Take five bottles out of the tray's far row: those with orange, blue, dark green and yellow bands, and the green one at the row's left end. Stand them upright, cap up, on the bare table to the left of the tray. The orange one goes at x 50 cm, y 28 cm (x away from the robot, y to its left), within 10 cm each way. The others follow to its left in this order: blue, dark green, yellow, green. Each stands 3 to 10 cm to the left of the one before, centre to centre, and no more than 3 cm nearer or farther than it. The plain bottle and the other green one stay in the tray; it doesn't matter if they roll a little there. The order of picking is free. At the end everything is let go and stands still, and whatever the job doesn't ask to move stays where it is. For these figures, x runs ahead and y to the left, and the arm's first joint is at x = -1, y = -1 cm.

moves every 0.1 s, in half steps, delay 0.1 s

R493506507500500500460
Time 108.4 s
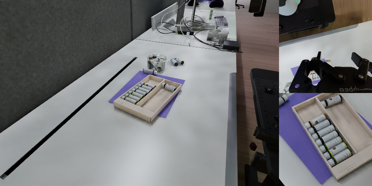C534 R570529373496596474441477423088e687444367

R487512513499500497460
R467528533499498494460
R452538548498498492460
R434554565500498488465
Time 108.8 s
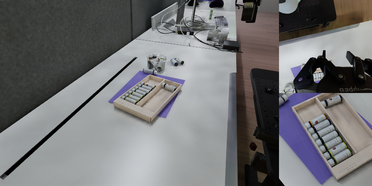C534 R565534378500596473441478422053e677440370

R426562569499496487475
R423564571499496487486
R423564574499496487500
R427562572500496488500
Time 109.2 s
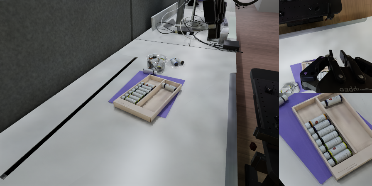C534 R550548393510596473441483421029e648435379

R426566569499496487500
R427568572499498487500
R427568572500498486500
R429566568500496486500
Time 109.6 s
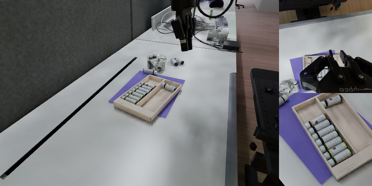C534 R536562407519594472441488420029e622440389

R429568568500496486500
R428570570497496486500
R428570570497496486500
R429570568499496487500
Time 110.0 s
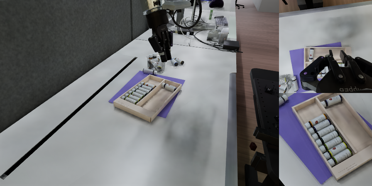C534 R522578420528592472442493419029e599456399

R430572567500496486500
R435570563500496486500
R436568561499498487500
R448554550499498490500
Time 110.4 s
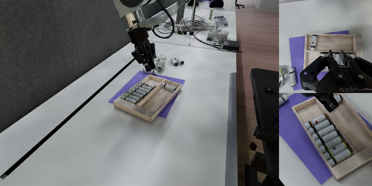C534 R509594433537589472444498417029e583480408

R457542541499498490500
R471524526500498493500
R481514519
R493502510
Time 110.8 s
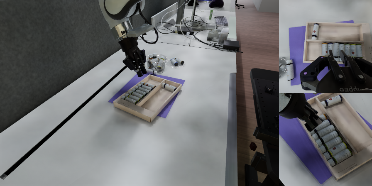C534 R503601438542587472445500417029e577500412

R498496503
hold
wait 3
R524520518499500497500
R546542532498502496500
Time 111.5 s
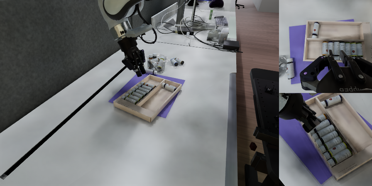C534 R504601439542586472445501417029e577502413

R552564529
R541566515497502498500
R520544494
R506528494
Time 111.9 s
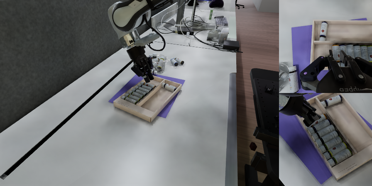C534 R513614443545584470444500417029e578502415

R498512499
R500508500
R500510500
R501510503
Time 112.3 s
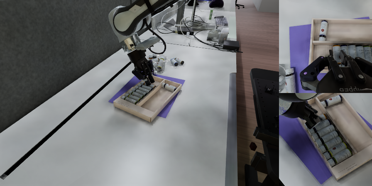C534 R513615443544584470444500417029e578503415

R505510508
R507508512
R511508519
R513510520
R512510518
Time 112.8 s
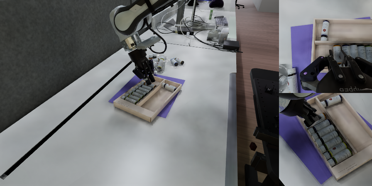C534 R514614445544584469443500418029e578503416

R511512517
R508506510
R504500505
R487498501
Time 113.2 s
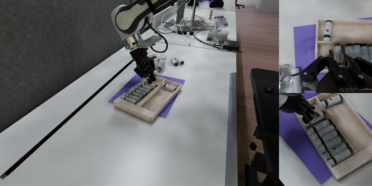C534 R515614447544584470443500418029e579504416

R472498499
R478498497
R492502497
hold
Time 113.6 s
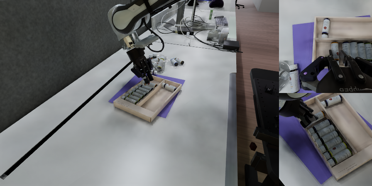C534 R512614446544584470444500417029e578507416

hold
hold
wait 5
R498510499500498500500
R498520499500496500500
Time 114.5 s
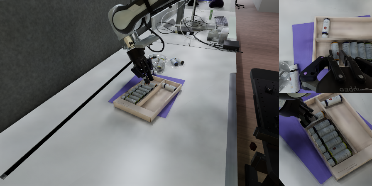C534 R512614446544585470444500417029e578508416

R497528501
R499526502
R498516503
R499512502
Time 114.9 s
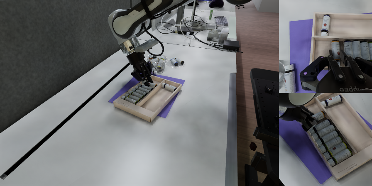C534 R512619446544585470445500417029e578511416

R499506502500500500471
R501502503500500500471
R499498502500500500474
R500500500500500500476
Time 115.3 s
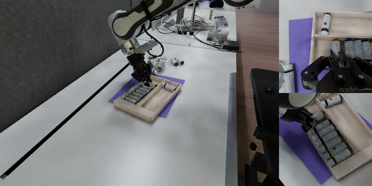C534 R512620446544585471445500417024e578511416

R500500500500500500476
R500500500500500500477
hold
R502492501
R503486499
R505466496
R508452495
R501442479511500505490
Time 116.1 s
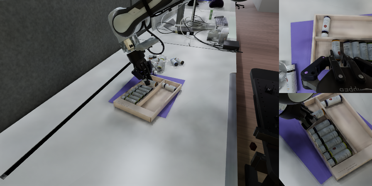C534 R512614446544585470445500417024e578503414

R496442466523502508490
R492456442537502512490
R493468434541502515490
R493482431545502519490
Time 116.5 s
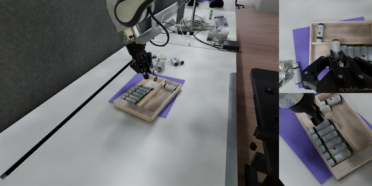C534 R509603436536593489443513419023e581482403

R493484434546502518490
R490486431546498521490
R490490431547496523490
R489492433544494528490
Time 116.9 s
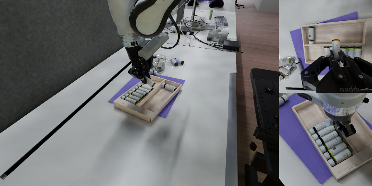C534 R506600421522596520440529425023e586467385

R490490434540494531490
R485492435536494536490
R485494435533494538490
R485498431528494542490
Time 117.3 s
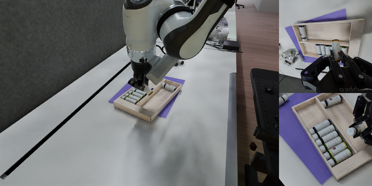C534 R503599406497590544436532430023e591462366

R484496433525494545490
R481500433523496549490
R481504433521498549490
R477506433517498547490
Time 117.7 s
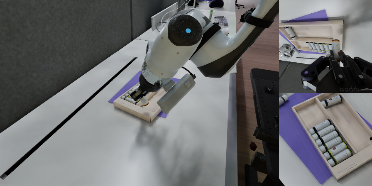C534 R499599391469576557429521433023e598468343

R476508434514500548490
R476524446512502544490
R473536456513502539490
R478540486509502527490
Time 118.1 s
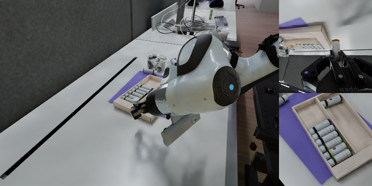C534 R496604378449558564424504435023e605485320

R481534507504502517490
R489520517
R491510511
R494502501
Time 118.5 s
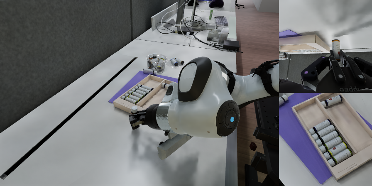C534 R494610380446553565423500436023e607498313

hold
R497498498
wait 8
R500508500
R500518500
R500520500
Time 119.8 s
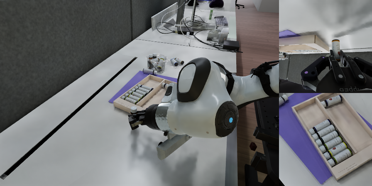C534 R494611380445553565423500436023e607500313

R498514499
R498504499500500500514
R500502500498500499513
R502502501501500498513
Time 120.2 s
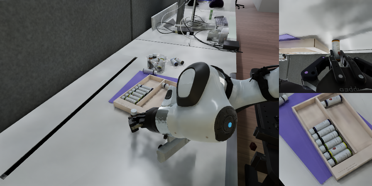C534 R494612380445552565423500436030e607502313

R502502501501500498505
hold
hold
hold
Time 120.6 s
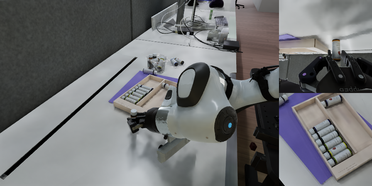C534 R494613380446553565423500436036e607501313

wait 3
R502496497
R505490492
R510474488
R515460484498500499500
R514438490493498486500
R511428498490496472500
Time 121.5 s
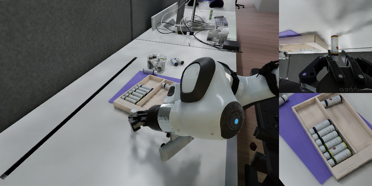C534 R496606376447555564424502435036e607490318

R507426522483496463500
R510440535483498460500
R518470552482498457493
R518484560481500456493
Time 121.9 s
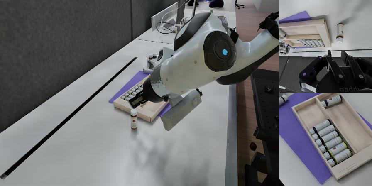C534 R498592384463574556428515432034e602465339

R516500567478502457495
R513506568476502456500
R513514561472502458500
R511516560470504459500
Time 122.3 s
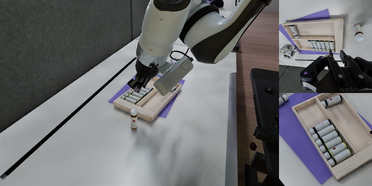C534 R501592399489590543433525430028e596457364

R511518564467504462500
R508522560464504464500
R507526559460502469500
R507526562459502471500
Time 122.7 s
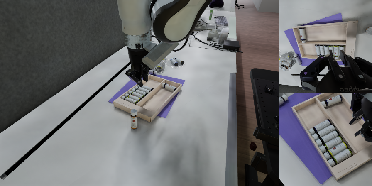C534 R503595413514597519438524425028e590462381

R506526561458502473500
R505528558458500473500
R505532558459498476500
R504532560461498479500
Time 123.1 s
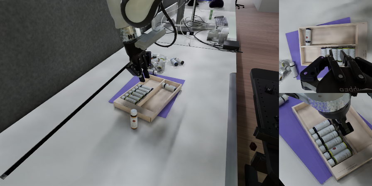C534 R506599427532594491441512420028e582475397

R503534554466498483500
R503536550469496485500
R500538533479496489500
R499536523487498491500
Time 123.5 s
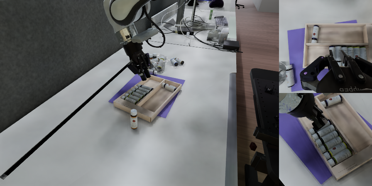C534 R508606438542586472443501418028e578494410

R497526508493500496500
R498520499
R498512496
R499508494
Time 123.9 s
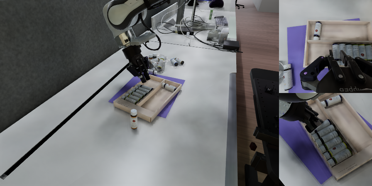C534 R508609440544585470443500418028e577504413

R499508494
R501508496
R501508496
R501508496
R501506496
hold
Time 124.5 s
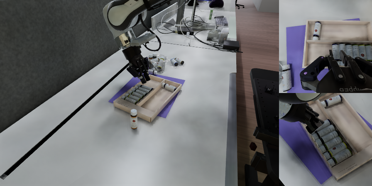C534 R508610439544585470443500418028e577505413

hold
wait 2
R505512496
R511522490
R511526490
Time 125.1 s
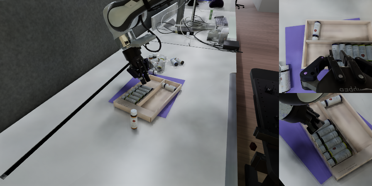C534 R508612438544585469443500418028e577505413

R506520494
R500510500
R500510500
R499510502
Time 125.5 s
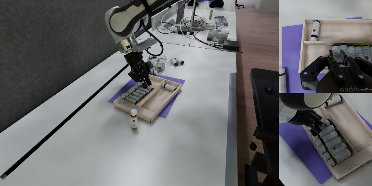C534 R509615437544585470443500418028e577504412

R501508503
R503504509
R507502512
R511500517
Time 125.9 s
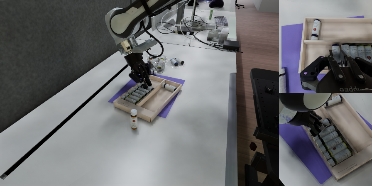C534 R510616439544585470443500418028e577505413

R512500518
R511500517
R508500513
R504492505
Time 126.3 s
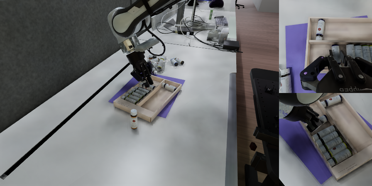C534 R512616442544585469443499418028e577504414

R501486498
R486486496
R474492495
R479500499
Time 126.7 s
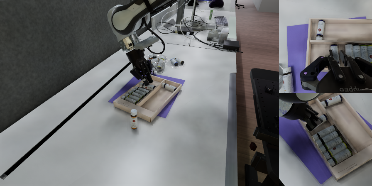C534 R509614441543585470443499418028e577504414

R493502500
hold
hold
hold
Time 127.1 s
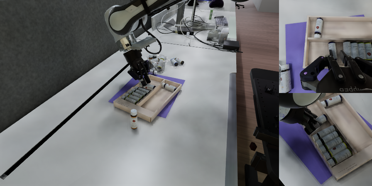C534 R508614441543585470443500418028e577508414

hold
hold
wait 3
R501500506500494500500
R503500509500490500500
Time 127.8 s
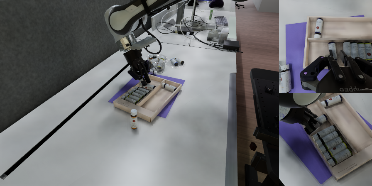C534 R509614441544585470445500417028e577509414

R502510508500494500500
R501522503
R499528502
R497526501
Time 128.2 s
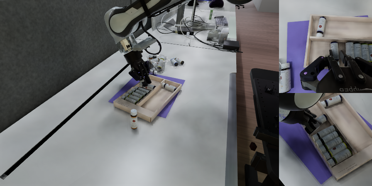C534 R509617442545584471447500415028e577511414

R496518499
R497514501
R496506502502500501471
R497502501502500501471
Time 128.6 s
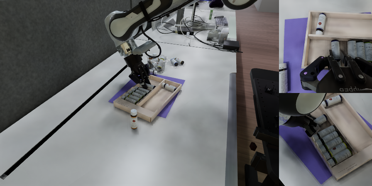C534 R509620442545585471447500415025e577513414

R497500501500500500475
R498500499500498500476
R500502500500500500476
R500502500500500500477
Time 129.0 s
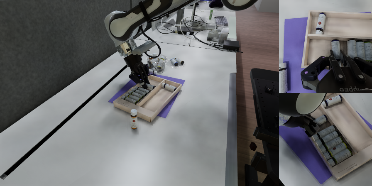C534 R509620442545585472447500415024e577514414

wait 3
R500490500
R501480498
R504450493502500501490
R508428488503500502490
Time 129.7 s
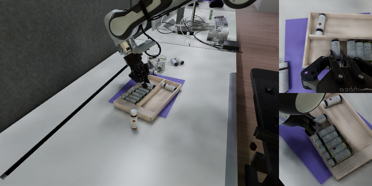C534 R509616442545585472447500415023e577507413

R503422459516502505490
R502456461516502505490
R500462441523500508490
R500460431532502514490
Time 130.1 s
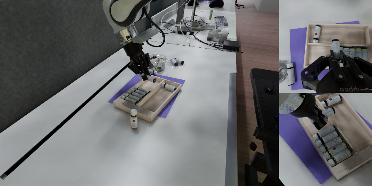C534 R508604434541589481446507416015e580485404

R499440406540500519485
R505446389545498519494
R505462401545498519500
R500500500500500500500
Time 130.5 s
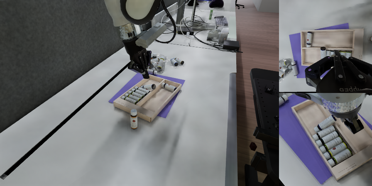C534 R507592414528596509444524421000e585467390

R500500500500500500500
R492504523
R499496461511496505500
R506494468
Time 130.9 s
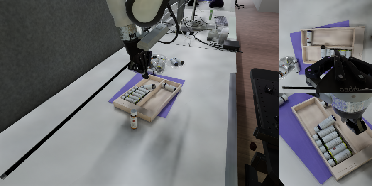C534 R507592411528596509444524420000e587465387

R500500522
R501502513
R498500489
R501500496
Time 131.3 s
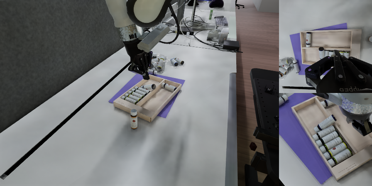C534 R506592413528596509444524421000e587464386

R503500509
R501500506
hold
hold
